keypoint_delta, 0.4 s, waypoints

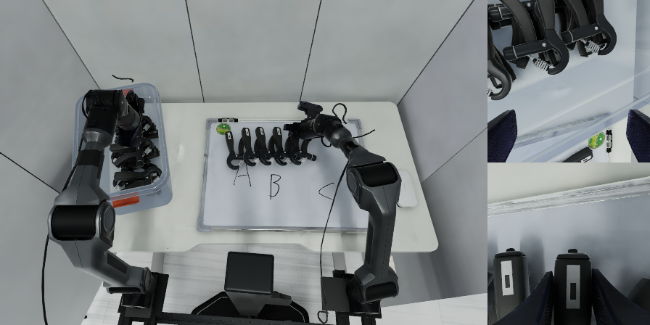R 174 902 604, -28 86 44, 95 32 -3, 27. L -315 706 500, -6 92 38, 7 -37 93, 84. Camera 961, -1 88 47, 100 1 0

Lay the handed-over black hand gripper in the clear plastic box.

R468412472477485489418478485 L527485445637436509625480524
